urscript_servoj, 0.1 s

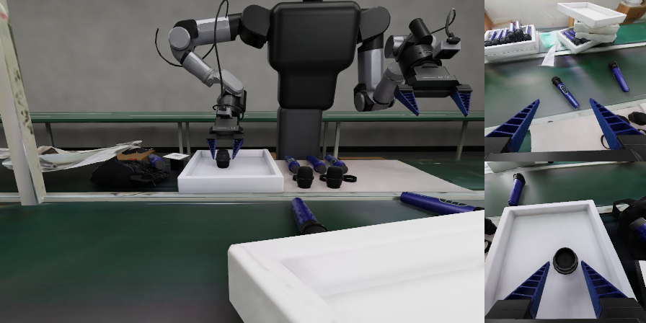R joints -19 -82 90 -133 41 65 31, 234 -319 58, 74 -3 -67, -5 -100 -1, 65. L joints -8 8 8 -137 14 84 91, 438 228 219, 79 -10 -60, -12 -99 1, 103. Camera 1073 -229 262, -97 -3 -26, -3 100 0
servoj([-0.3283, -1.4316, 1.5683, -2.3190, 0.7226, 1.1274, 0.5474]) # right
rq_move(94) # right
servoj([-0.1386, 0.1425, 0.1333, -2.3901, 0.2357, 1.4696, 1.5962]) # left
rq_move(0) # left

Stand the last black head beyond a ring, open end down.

servoj([-0.3370, -1.4174, 1.5642, -2.2961, 0.7123, 1.1154, 0.5482]) # right
rq_move(96) # right
